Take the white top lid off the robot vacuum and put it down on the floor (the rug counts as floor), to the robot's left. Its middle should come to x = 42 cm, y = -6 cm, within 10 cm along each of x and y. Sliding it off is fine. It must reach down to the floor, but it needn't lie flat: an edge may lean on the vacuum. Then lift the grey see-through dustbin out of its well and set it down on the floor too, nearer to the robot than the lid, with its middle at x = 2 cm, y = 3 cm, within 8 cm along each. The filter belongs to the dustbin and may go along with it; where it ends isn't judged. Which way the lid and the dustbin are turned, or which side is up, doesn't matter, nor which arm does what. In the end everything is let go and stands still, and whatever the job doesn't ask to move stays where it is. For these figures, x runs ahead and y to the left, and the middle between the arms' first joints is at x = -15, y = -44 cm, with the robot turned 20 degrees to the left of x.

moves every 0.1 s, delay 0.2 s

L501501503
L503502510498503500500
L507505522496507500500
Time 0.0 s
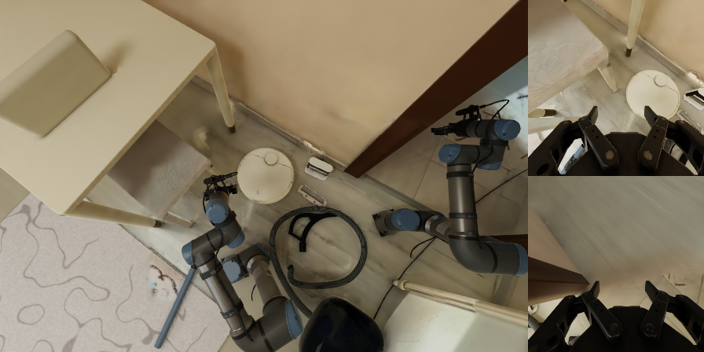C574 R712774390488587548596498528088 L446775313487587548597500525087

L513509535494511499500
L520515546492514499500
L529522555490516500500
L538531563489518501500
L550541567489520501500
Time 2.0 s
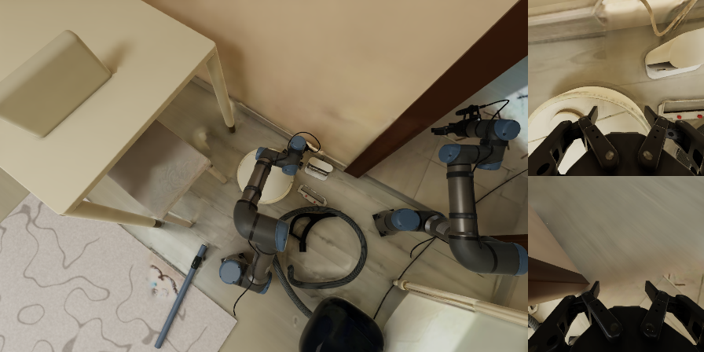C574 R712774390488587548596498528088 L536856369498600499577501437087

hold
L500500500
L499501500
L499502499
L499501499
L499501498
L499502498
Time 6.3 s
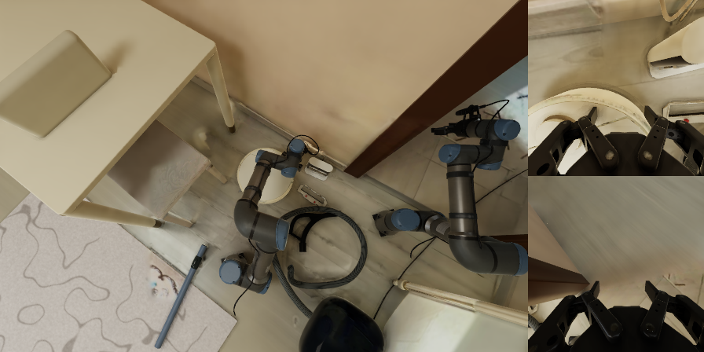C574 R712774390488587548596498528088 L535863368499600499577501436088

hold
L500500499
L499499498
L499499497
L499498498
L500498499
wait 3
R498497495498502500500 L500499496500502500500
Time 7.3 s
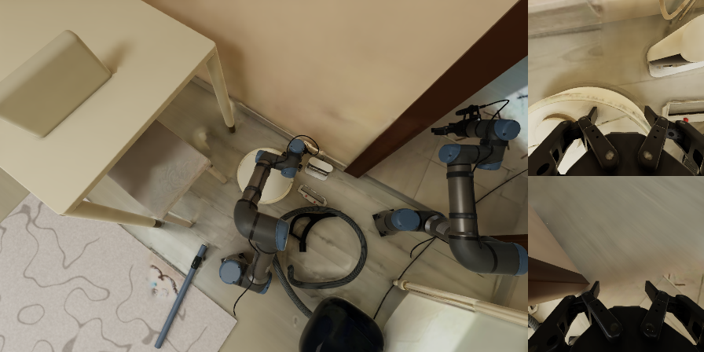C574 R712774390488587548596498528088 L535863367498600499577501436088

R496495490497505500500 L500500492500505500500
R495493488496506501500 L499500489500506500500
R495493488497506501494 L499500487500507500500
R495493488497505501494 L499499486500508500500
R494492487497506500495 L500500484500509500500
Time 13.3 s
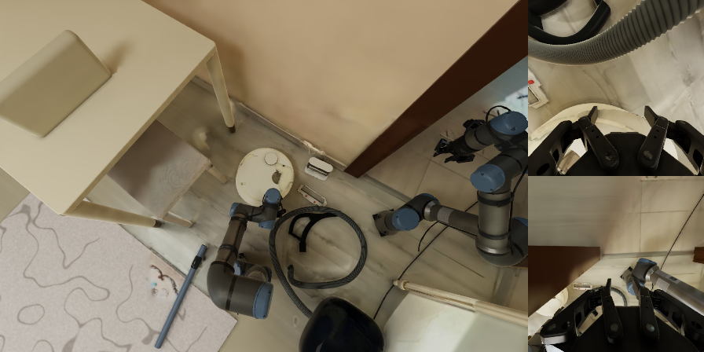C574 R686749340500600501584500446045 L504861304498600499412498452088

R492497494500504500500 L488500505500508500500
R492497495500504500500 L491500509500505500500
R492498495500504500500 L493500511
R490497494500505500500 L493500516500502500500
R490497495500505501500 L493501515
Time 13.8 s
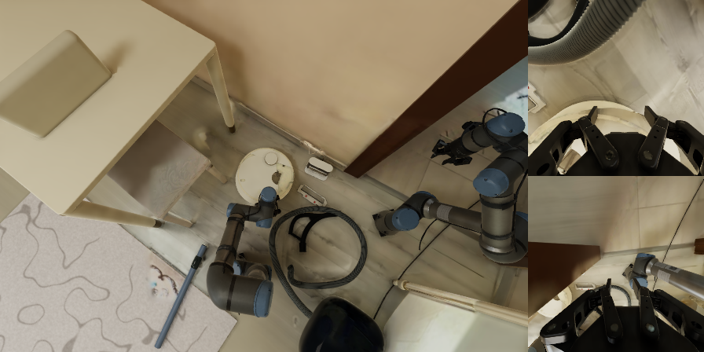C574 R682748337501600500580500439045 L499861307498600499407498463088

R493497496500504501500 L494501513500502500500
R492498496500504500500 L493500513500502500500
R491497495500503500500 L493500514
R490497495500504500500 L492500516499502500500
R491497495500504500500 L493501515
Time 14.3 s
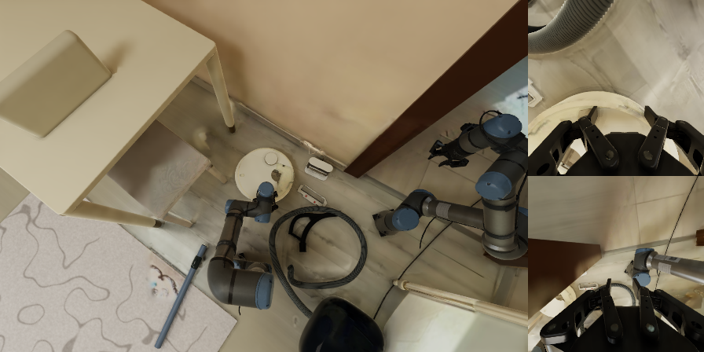C574 R678747335500600500575500434045 L496861313498600500406498466088

R492498495500504500500 L494500512500502500500
R492498495501503500500 L493500512500502500500
R491498495501503500500 L492500512500503500500
R490498495500504500500 L490500514
R490498495500504500500 L491501514500503500500
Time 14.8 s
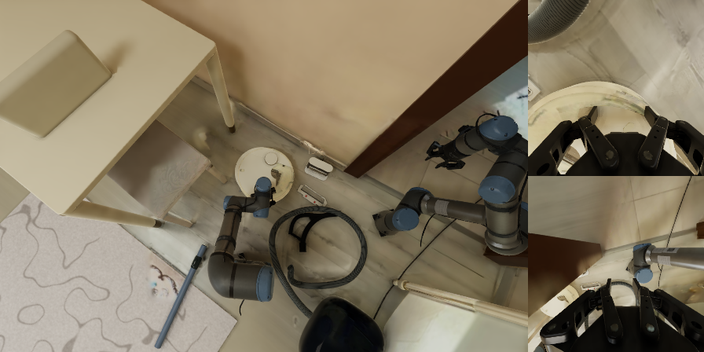C574 R674746333500600500571500430045 L493861319499600499405498469088

R492498496500503500500 L492500512
R492499496500502500500 L492501511500504500500
R492498495500503500500 L490500511500504500500
R490499494500503501500 L488501513500505500500
R490498494500503501500 L488500513500504500500
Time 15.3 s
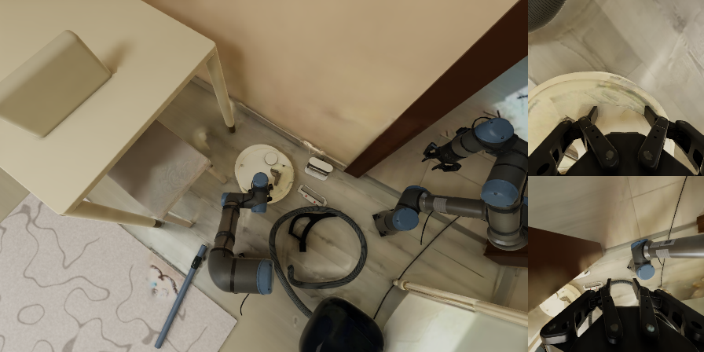C574 R670745331501600500568499426045 L489861324499600499404498474088

R493499496 L491500510499503500500
R492499496500502500500 L491500510499503500500
R491499495500502500500 L490501511500504500500
R489499494500503500500 L488501512500505500500
R490499495 L488500512500506500500
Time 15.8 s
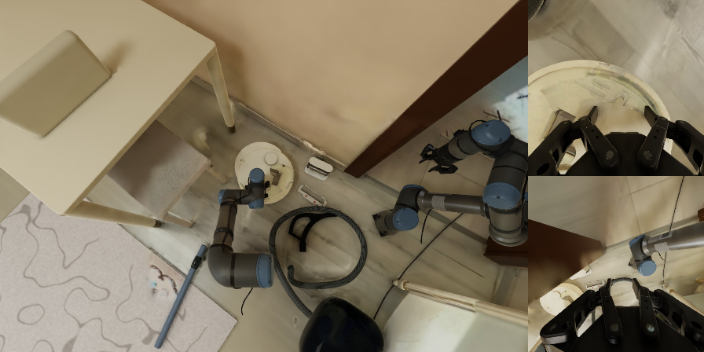C574 R666745329500600500565500424045 L485861329499600499402498479088

R492499496 L490500510499504500500
R493499496500501500500 L490501510500505500500
R492499495 L490501511500505500500
R490500494500502500500 L488500513500506500500
R490500494 L489500514500505500500
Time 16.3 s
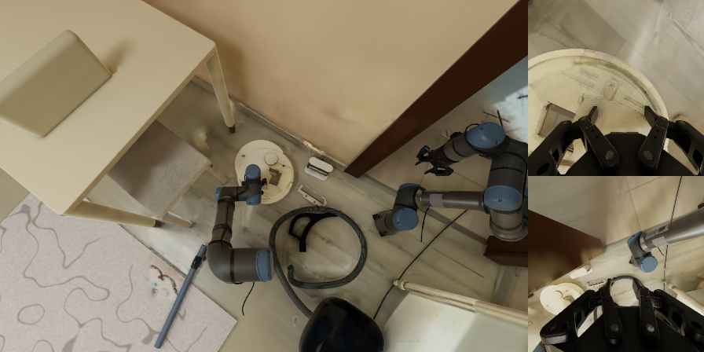C574 R662745327500600500563500422045 L481861334499600499401499486088

R492500496 L491501510500504500500
R492500496500501500500 L492501511500505500500
R491500495 L493500513499505500500
R490500493 L492500516499506500500
R490500494 L493501515500505500500
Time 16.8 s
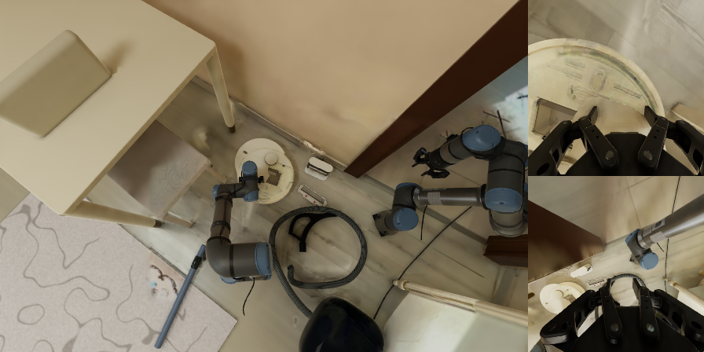C574 R658745325500600500562500421045 L476861339499600500400499494088

R492500495 L493501512500505500500
R492500495 L497501513500504500500
R492500494 L500500514499503500500
R491500493 L502501517500503500500
R490500493 L502501517500503500500
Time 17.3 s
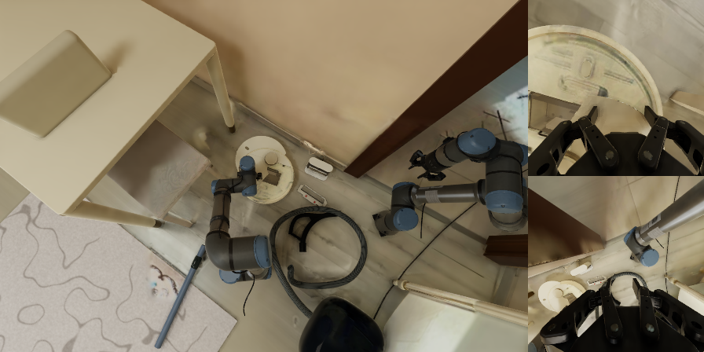C574 R654745322500600500561500421045 L473861345499600499400499503088

R492500495 L502501513500503500500
R492500494 L504501512
R492500494 L506501512499502500500
R490500492 L507501515
R490500492 L507501515500502500500
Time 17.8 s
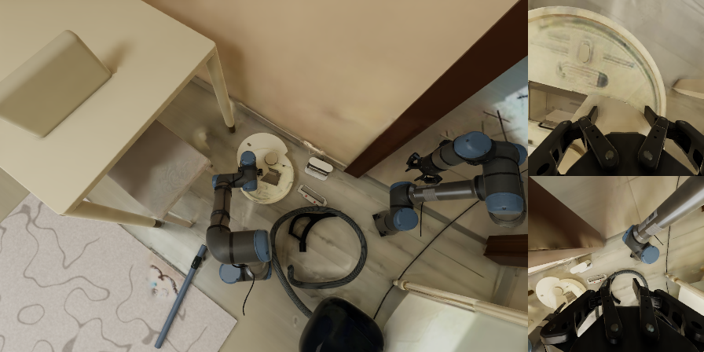C574 R650745319500600500561500421045 L475861352499600499400499507088

R493500494 L505502510
R492500494500499500500 L506502510
R491500492 L507501511
R488500489500498500500 L510501514
R491499492 L507501509
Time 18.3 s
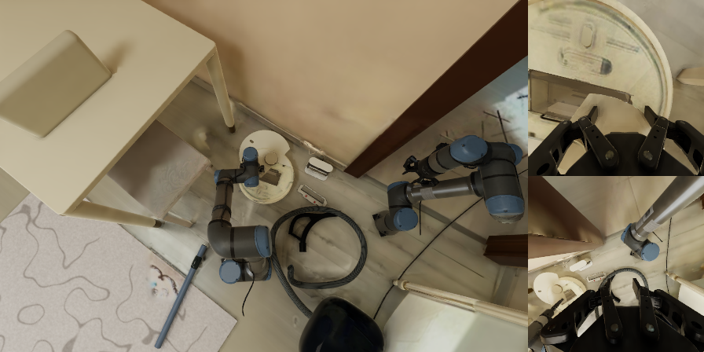C574 R646745316500600500561500421045 L477861358499600500400499509088

R491499492 L507502509
R490499491500499500500 L506502508499501500500
R487500488500498500500 L509502511
R491500492 L506502507
R491500492500498500500 L505502507
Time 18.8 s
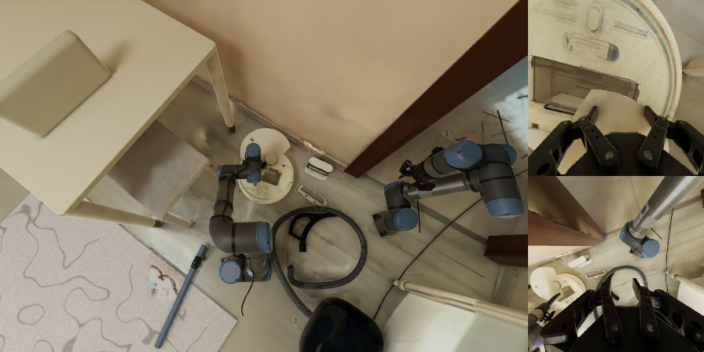C574 R642745312500600500563499422045 L481861363499600499400499509088

R491500492 L505502506
R488500489500498500500 L507502508
R491499492 L505502505
R495498496 L502497499
R499497499 L500493494
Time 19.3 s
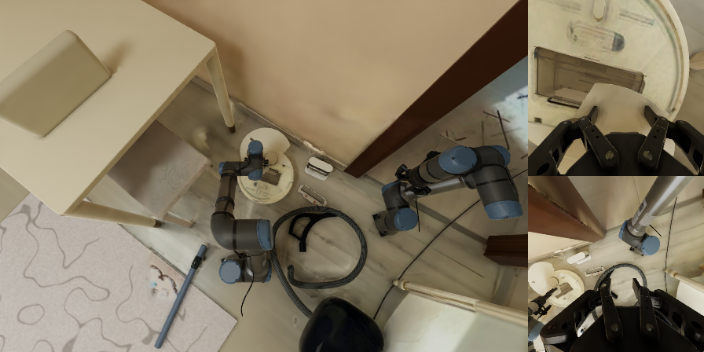C574 R637745308501600500565499424045 L483861366499600499400499510088

L500493494
L499493495
L499493495
R500499500 L499491494
L500492495
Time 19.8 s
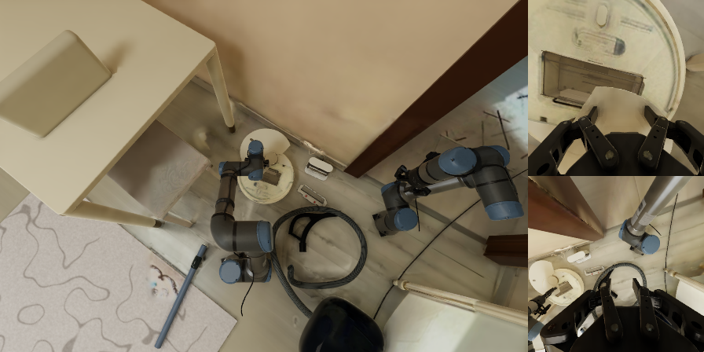C574 R637744307500600500565499424045 L484859364499600499400499510088

R500499500 L499492495
R500499500 L499493496
L499496497
L500497498
L500496498
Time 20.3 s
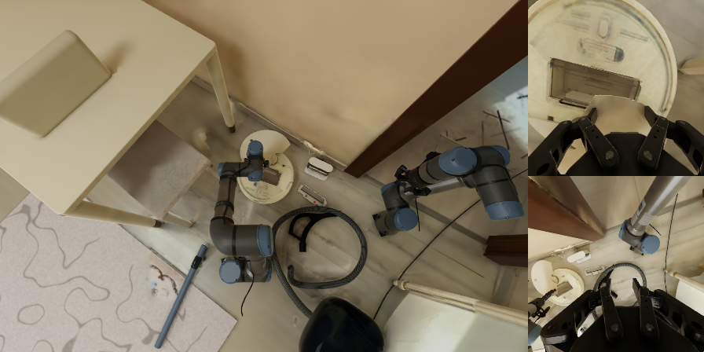C574 R636744307500600500565499424045 L483855362499600499400499510088

L500495498
R500499500 L500495498
L500495499
L499495499
L499496499
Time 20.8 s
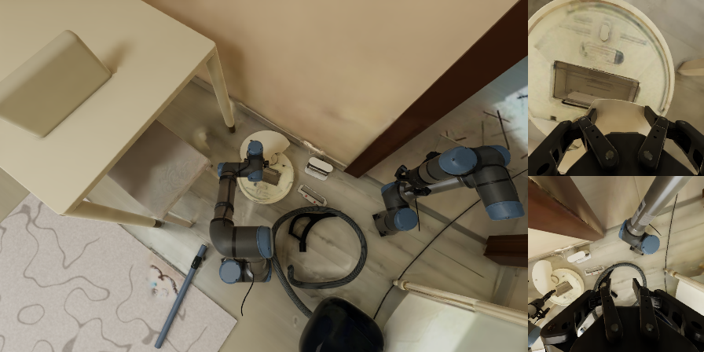C574 R637744307500600500565499424045 L483853361499600499400499510088

L499496499
L500497499
L500497499
R500499500 L500497499
L500497499
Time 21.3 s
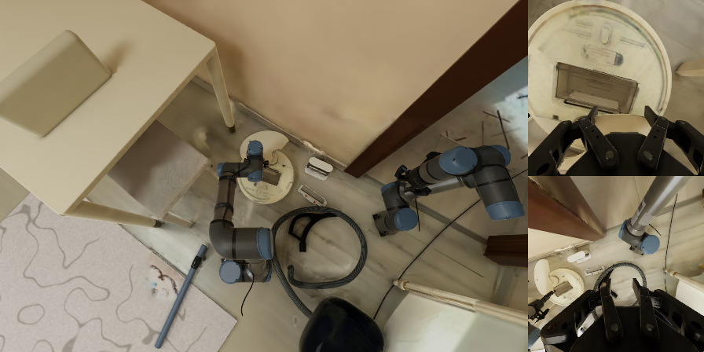C574 R636744307500600500565499424045 L483852361499600499400499510088

L500497499
L500497499
L500497499
L500497500
L499497500
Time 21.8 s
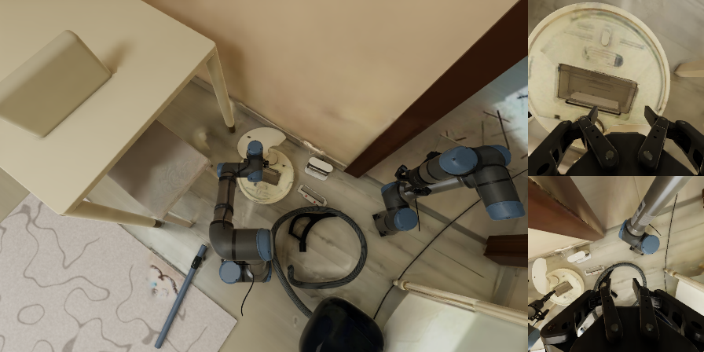C574 R636743307500600500565499424045 L483850360499600499400499510088

L499497500
hold
hold
hold
hold
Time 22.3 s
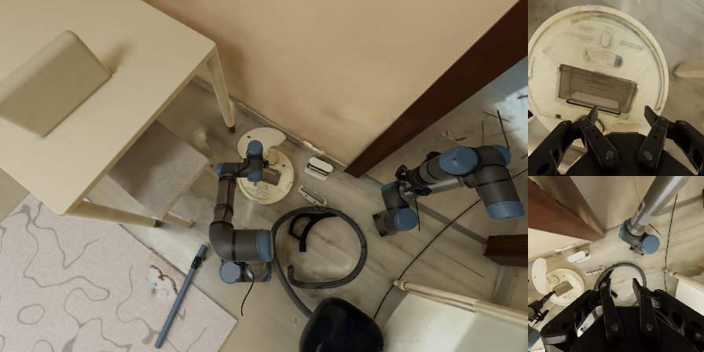C574 R636743307500600500565499424045 L483850360499600499400499510088

L504500496500508500500
L508500493499516501500
L511501489499523501500
L511501489499523501500
L511501489499523500500
L511500490499522500500
L510501490498522500500
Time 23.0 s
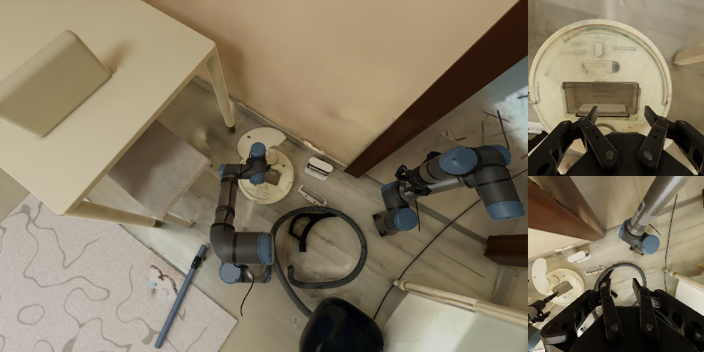C574 R637743307500600500565499424045 L486850357498600498406498533088

L510501489498522501500
L510502490498523501500
L510501491499523501500
L508502493499523501500
L507502495499522501500
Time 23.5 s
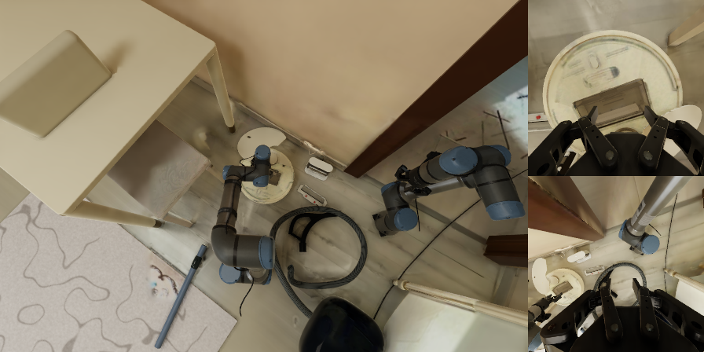C574 R636743307500600500565499424045 L491850352496600497425499566088

L506502497499522501500
L506502498499522501500
L505503500499523501500
L504504500498523502500
L503504502498523502500
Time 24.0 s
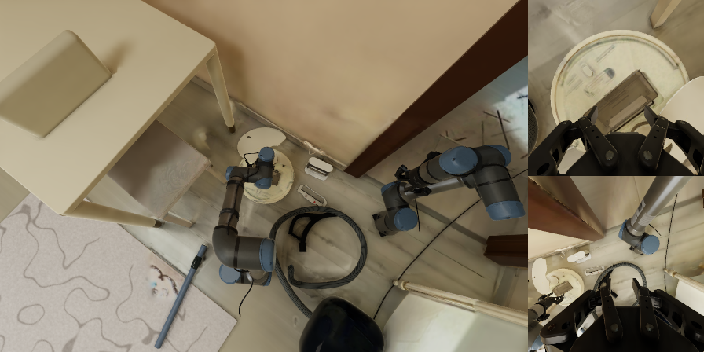C574 R636743307500600500565499424045 L494850351494600497453499588088

L503504502499522502500
L503505503499522502500
L502505503499522502500
L501505504499523502500
L500505505500523501500
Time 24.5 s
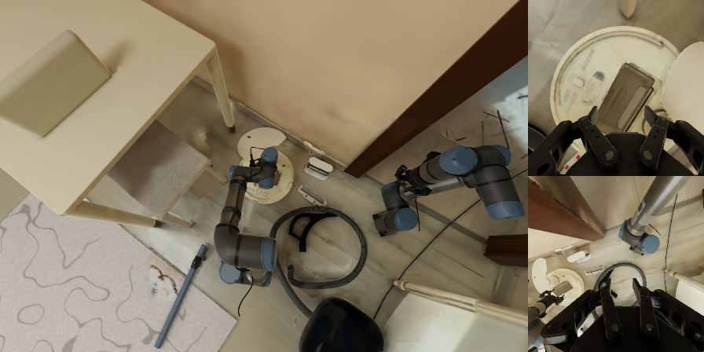C574 R636743307500600500565499424045 L496851351491600498483500599088

L500506506500523502500
L499507506499522502500
L497507507499520502500
L495506508500519501500
L491505507500512501500
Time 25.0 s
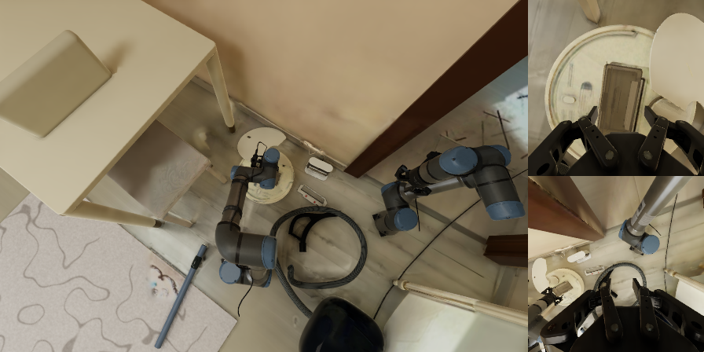C574 R636743307500600500565499424045 L496853354487599502522501597088

L488505506500505501500
L486505506
L486504508
L485504508
L487503508
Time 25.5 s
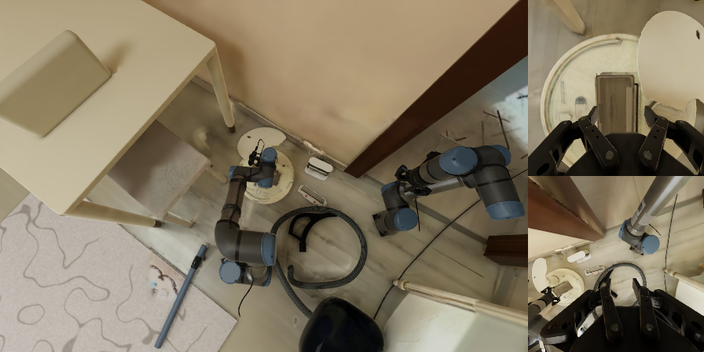C574 R636743307500600500565499424045 L491855357487599504535501594088

L487504507
L487504508
L487504507
L487503507
L487504507
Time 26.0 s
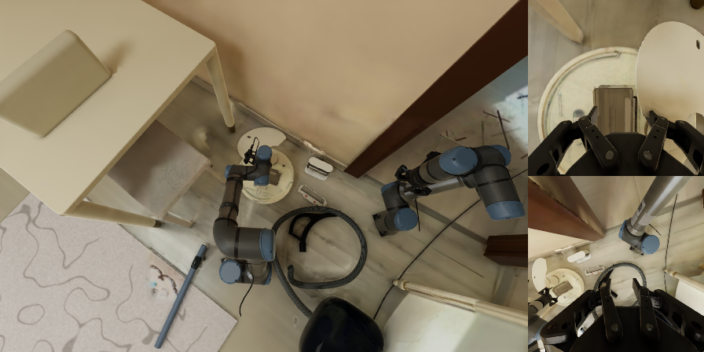C574 R636743307500600500565499424045 L485856361487599504535501594088

L488504508
L488504508
L487503508
L488503507
L499502500498500496500
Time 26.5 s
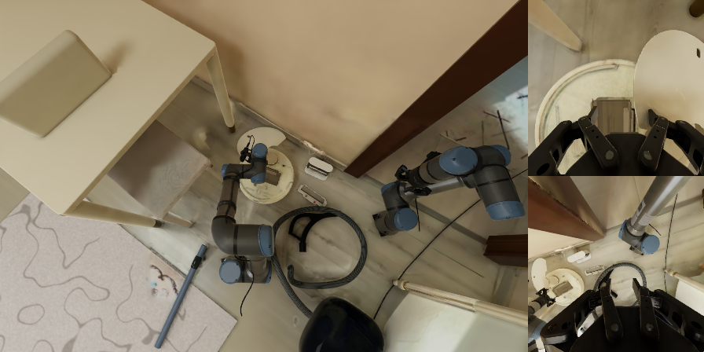C574 R636743307500600500565499424045 L479857364487599504535501594088

L509501494497500493500
L514500490496500491500
L509499494498500495500
L508500493498500495500
L510500492498500493500
